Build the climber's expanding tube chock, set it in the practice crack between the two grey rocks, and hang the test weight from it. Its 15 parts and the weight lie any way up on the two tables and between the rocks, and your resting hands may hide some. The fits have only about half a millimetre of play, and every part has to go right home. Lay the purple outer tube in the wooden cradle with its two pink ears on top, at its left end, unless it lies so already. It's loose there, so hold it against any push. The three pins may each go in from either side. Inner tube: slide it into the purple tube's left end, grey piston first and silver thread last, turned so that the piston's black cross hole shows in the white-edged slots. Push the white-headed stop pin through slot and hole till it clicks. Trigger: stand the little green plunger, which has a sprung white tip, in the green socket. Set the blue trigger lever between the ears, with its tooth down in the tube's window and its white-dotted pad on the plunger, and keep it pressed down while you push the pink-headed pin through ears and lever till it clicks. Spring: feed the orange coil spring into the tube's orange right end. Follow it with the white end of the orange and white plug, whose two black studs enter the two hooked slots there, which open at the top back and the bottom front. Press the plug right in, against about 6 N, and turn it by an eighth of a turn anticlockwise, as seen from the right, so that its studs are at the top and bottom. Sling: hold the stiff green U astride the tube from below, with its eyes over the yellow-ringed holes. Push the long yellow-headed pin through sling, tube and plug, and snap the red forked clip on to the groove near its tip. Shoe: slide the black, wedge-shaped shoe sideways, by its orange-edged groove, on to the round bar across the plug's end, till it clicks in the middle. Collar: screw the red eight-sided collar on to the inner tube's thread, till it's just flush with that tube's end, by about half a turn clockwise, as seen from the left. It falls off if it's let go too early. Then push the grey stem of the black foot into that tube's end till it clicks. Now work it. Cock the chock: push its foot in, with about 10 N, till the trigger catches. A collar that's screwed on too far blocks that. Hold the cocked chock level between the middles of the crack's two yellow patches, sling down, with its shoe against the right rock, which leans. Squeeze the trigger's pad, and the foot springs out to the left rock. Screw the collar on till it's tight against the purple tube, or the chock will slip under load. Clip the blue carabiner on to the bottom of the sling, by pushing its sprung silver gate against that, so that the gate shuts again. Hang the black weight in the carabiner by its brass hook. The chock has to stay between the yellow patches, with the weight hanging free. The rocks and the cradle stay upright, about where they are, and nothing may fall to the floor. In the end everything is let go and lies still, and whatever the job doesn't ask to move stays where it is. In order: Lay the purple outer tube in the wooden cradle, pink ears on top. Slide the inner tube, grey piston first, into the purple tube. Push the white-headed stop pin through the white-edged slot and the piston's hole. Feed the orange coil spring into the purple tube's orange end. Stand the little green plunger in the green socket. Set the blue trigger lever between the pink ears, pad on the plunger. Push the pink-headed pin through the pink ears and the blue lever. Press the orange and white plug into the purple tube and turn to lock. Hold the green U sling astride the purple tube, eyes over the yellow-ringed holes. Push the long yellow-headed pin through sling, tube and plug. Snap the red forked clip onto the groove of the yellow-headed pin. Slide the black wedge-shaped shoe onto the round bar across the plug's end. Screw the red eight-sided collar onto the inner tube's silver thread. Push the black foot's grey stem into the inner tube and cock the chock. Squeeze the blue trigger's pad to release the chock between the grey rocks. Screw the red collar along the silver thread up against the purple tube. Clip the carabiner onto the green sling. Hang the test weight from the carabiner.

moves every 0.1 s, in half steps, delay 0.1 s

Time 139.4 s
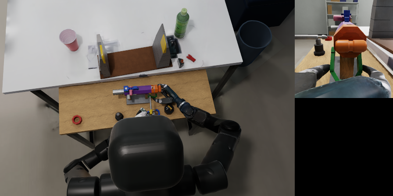C571 R503801358400502495495499600053e585765299 L501789328539555574578438505015e415786258

R504484498 L502494502
R502492498
R502488500
R500486500e505506488 Le507504493
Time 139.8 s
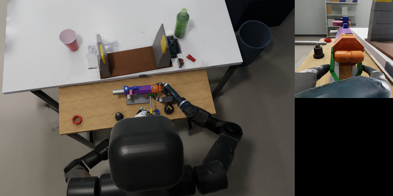C571 R504798358400502495495499600053e587766296 L501788328539555574577437506015e415786258

R500486502e503510486 Le507504493
R500488500
R502490498
R500490500
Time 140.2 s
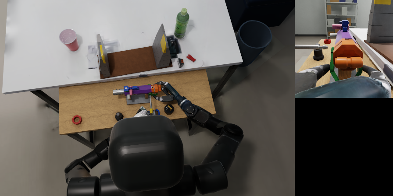C571 R504795359400502495495499600053e587766295 L501788329539555574577437507015e416786258

R502496500
hold
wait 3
R502492500
R502488500
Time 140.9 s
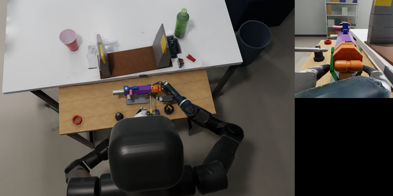C571 R504795359400502495495499600053e588766295 L501788329539555574577437506015e416786258

R502490500
R500496500
hold
hold
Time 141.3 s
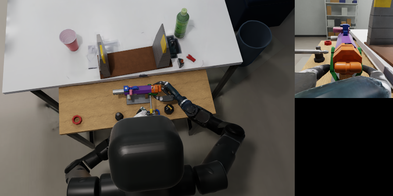C571 R504794358400501495495499600053e589766295 L501788329539555574577437506015e416786258

R498496500 L499498506502500500490
R498496502 L499496510504500498490
R500496502 L499498512
L497502512
L497500512
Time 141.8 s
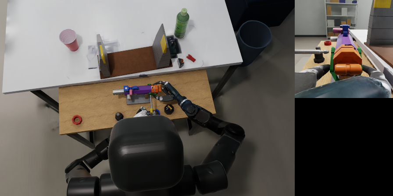C571 R504793359400501496496499600053e589766295 L502787329540554574577436505015e416786258

Re497510490 L499500514
Re497510488 L499502514
L499502514
R498502498 L499502516
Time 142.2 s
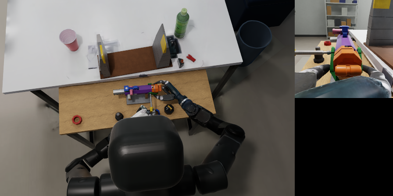C571 R505793359400502495495499600053e589766294 L501788331540553575577436505015e417786259

L498502518500500500490
L498502520
L498502520
R498502496 L496500518
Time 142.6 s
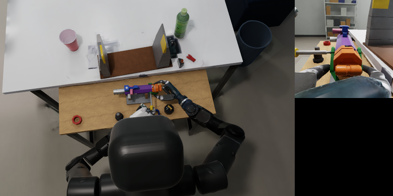C571 R505793360400502496496499600053e589766294 L502788333541553574577436503015e417786261

R496500496 L497500514
R496502496 L495500512
R496502496 L495500512
R496502496 L495500510
R496502496 L495500510
R496502496 L497500510
R498502496 L497502510
R498502496 L495500510
R498502496 L495500508
R498502496 L495500508
R498502498 L495500508
L495500508
Re497506494 L495500508
Re497506494 L495500508
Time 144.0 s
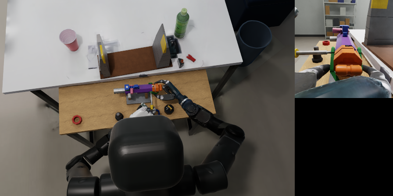C571 R505793360400502497497498600053e588767294 L502788334541553574577436503015e417786262

L495500510
L495500508
L495500508
R496502496 L494502503
R495504493 L494502497
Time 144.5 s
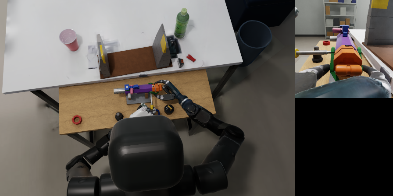C571 R505793360400502497497498600053e588767293 L502788333541553574577436503015e417786262

R493504491 L495504493498498502490
R496500498 L497500492
R504496504 L499500490
R503496506 L501498490
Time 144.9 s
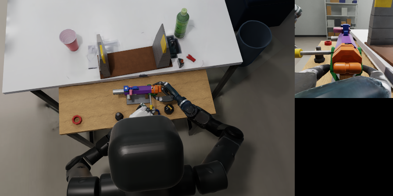C571 R503794358400501496495499600053e588768293 L501788334540554574577436505015e417786261

R505498507 L501500492
R505498507 L503500492
R505498507 L503500492
R505498507 L503500492
R505498507 L503500494
R505498507 L500498496
R505498507
